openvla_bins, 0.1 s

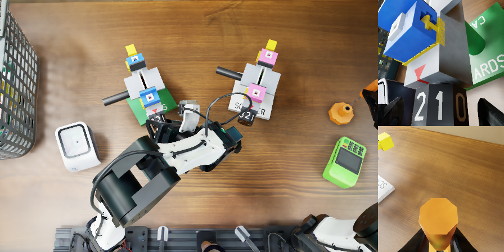R 452 -83 793, -31 -59 74, 93 -35 11, 20. L -79 -7 850, -68 -47 57, 66 -4 75, 66. Camera 906, -1 -30 -95

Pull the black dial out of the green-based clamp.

128 128 128 128 128 128 11 128 128 128 128 128 128 164
